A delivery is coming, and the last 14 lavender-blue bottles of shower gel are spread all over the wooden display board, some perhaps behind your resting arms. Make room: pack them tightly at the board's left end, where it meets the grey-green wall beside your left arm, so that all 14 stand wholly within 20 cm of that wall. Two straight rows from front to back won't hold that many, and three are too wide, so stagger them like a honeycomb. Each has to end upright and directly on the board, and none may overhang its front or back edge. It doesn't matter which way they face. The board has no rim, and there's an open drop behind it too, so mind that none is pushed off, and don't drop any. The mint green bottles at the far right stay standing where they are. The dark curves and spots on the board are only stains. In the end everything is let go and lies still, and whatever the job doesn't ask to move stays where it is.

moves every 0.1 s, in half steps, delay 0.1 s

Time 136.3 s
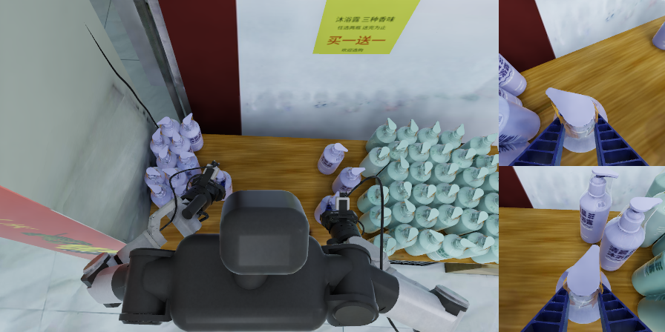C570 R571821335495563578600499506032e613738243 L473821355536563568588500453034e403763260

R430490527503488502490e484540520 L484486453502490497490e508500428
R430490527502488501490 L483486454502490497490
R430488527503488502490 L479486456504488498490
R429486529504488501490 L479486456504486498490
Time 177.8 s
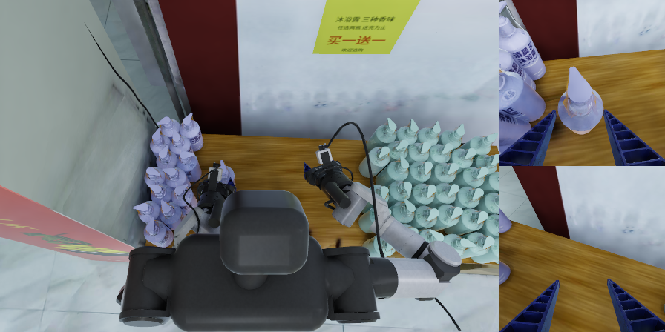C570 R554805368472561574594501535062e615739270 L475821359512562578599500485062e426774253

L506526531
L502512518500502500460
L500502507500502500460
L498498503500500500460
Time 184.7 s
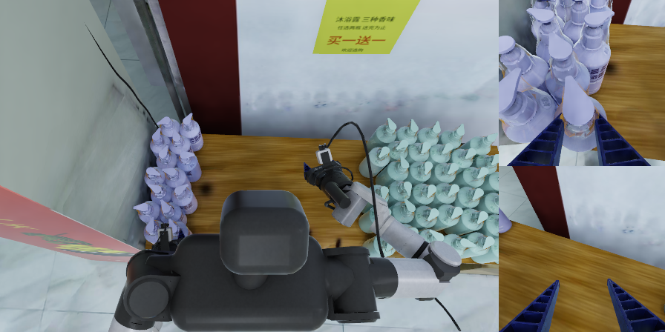C570 R554805368472561574594501535062e615739270 L434823309493562578600500509043e423740203

L498504496
L498504496
L499504497
hold
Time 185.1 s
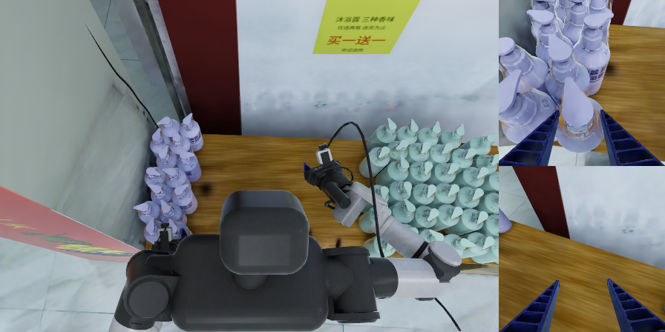C570 R554805368472561574594501535062e615739270 L434823309493561579600500509054e423739203

L501484477
L505464455
L505440447500500500505
L502424451500500500505
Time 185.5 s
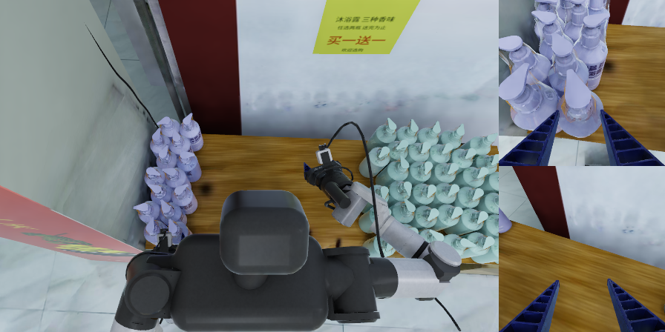C570 R554805368472561574594501535062e615739270 L435818302493562578600500509055e426732199

L500424471500500500508
L498432489500498500506
L498462499
L500490500
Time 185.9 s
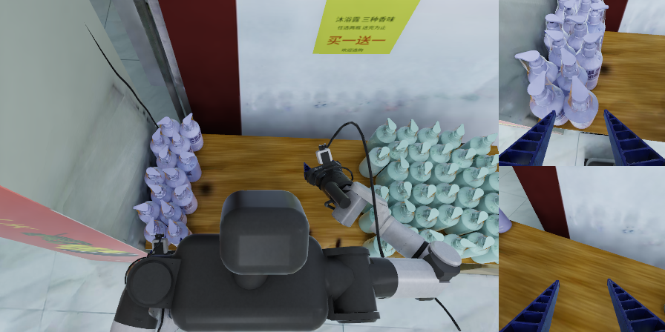C570 R554805368472561574594501535062e615739270 L435805297493562578600500509063e430717194

hold
hold
hold
hold
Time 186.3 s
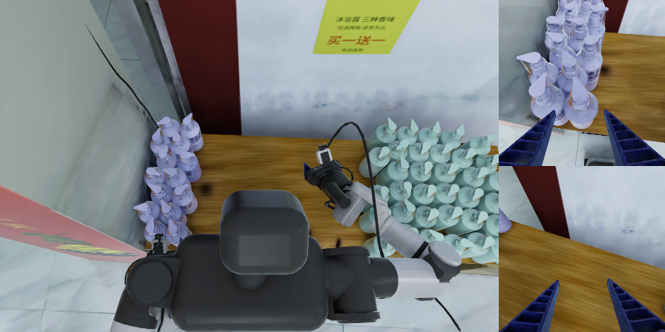C570 R554805368472561574594501535062e615739270 L435804297493562578600500510063e430716193

hold
hold
hold
hold
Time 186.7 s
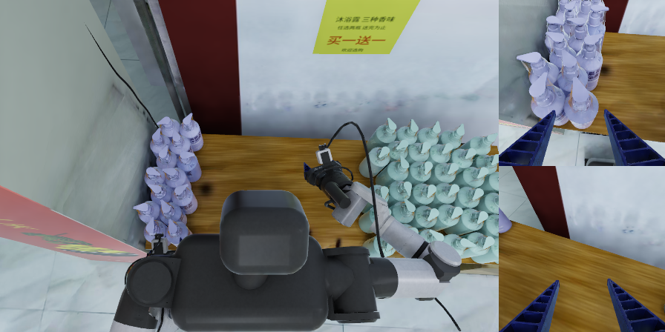C570 R554805368472561574594501535062e615739270 L435804297492562578600500510063e430716193

hold
hold
hold
hold
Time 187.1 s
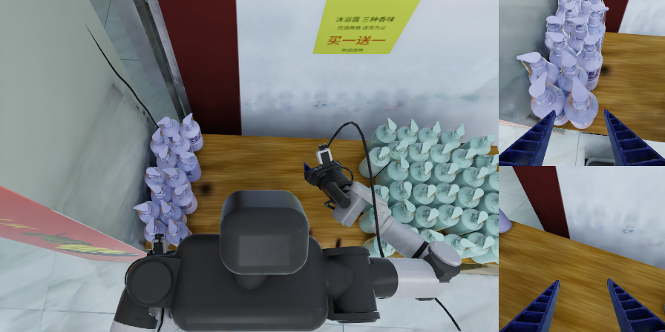C570 R554805368472561574594501535062e615739270 L435804297492562578600500510063e430716193

done
